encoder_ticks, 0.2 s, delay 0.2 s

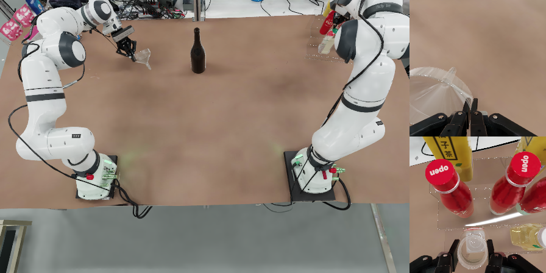R joints 15 24 -36 -109 29 147 -23, 676 -736 217, 33 -8 -94, -23 -97 0, 42. L joints 4 56 -12 -67 -13 94 134, 619 386 70, -48 -36 -80, -69 72 9, 5. Camera -304 -4 1158, 37 -1 -93, -3 -100 -1
2223,2321,1644,807,2378,3723,1782,42,2092,2684,1908,1282,1895,3122,3576,5

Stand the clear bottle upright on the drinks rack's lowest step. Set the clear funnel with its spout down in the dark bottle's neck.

2223,2321,1644,807,2378,3723,1782,2,2095,2651,1902,1281,1894,3093,3564,0
